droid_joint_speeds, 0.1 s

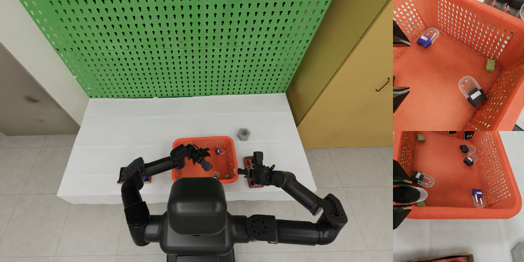R joints -90 -93 113 -128 -121 31 -20, 357 -264 199, 40 43 -81, 11 -90 -43, 24. L joints -59 29 -81 -100 -23 17 -62, 464 -43 156, 21 -38 -90, -58 69 -43, 52. Camera -89 -21 1403, 53 3 -85, 1 -100 -2

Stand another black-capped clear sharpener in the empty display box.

[-0.13, 0.20, -0.17, 0.30, -0.48, 0.61, -0.64, 1.00, -0.26, -0.01, -0.28, 0.34, -0.27, -0.49, -0.09, 0.49]
